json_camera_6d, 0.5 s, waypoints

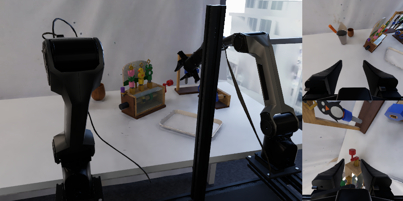R 143 -130 1252, -49 45 75, 50 85 -18, 45. L -247 -67 888, -1 29 96, 100 -1 2, 60. Camera 528, 0 -92 -40
{"right": {"position": [0.143, -0.130, 1.252], "rotation": [0.716, -0.288, 0.636, 0.500, 0.848, -0.178], "gripper": 0.045}, "left": {"position": [-0.247, -0.067, 0.888], "rotation": [-0.014, -0.957, 0.290, 1.000, -0.010, 0.018], "gripper": 0.060}}

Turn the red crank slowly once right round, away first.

{"right": {"position": [0.141, -0.131, 1.248], "rotation": [0.719, -0.277, 0.637, 0.491, 0.852, -0.183], "gripper": 0.045}, "left": {"position": [-0.247, -0.067, 0.888], "rotation": [-0.017, -0.957, 0.289, 1.000, -0.012, 0.018], "gripper": 0.060}}
